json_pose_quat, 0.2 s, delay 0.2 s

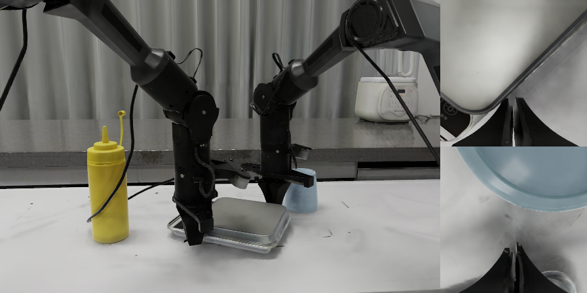R 370 -118 22, 0 -2 -100, -70 -72 2, 0. L 247 43 22, 14 0 -99, -95 -27 -13, 0. Camera -285 19 291, 98 -4 -21, -4 -100 0
{"right": {"position": [0.370, -0.118, 0.022], "rotation": [0.011, 0.927, -0.375, 0.004], "gripper": 0.000}, "left": {"position": [0.247, 0.043, 0.022], "rotation": [0.043, -0.796, 0.602, -0.055], "gripper": 0.000}}

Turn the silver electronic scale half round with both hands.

{"right": {"position": [0.348, -0.120, 0.019], "rotation": [-0.012, 0.905, -0.426, 0.003]}, "left": {"position": [0.265, 0.042, 0.023], "rotation": [0.041, -0.759, 0.647, -0.059]}}
